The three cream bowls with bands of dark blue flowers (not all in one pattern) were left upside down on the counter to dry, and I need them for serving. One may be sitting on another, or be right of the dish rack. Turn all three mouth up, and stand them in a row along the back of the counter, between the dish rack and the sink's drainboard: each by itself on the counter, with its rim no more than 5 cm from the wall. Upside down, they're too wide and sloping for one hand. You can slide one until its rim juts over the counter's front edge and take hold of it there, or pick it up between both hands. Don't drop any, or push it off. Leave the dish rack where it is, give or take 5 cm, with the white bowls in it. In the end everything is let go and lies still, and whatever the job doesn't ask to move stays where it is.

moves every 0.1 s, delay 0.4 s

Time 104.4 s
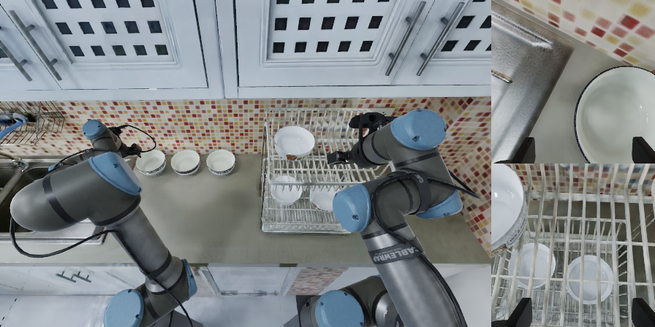C552 R576643363498587549600501502088 L356718433498594533589487543087

hold
hold
hold
hold
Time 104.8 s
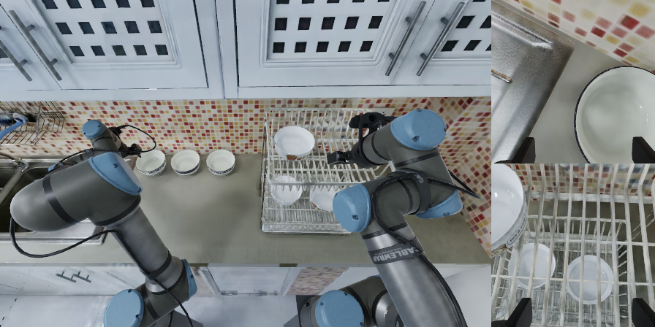C552 R576643363498587549600501502088 L356718433498594533589487543087

hold
hold
hold
hold
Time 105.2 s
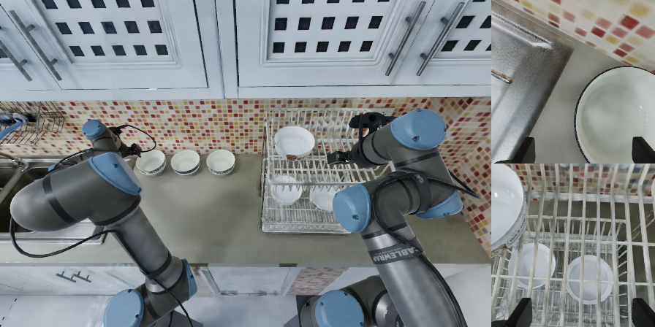C552 R576643363498587549600501502088 L356718433498594533589487543087

done
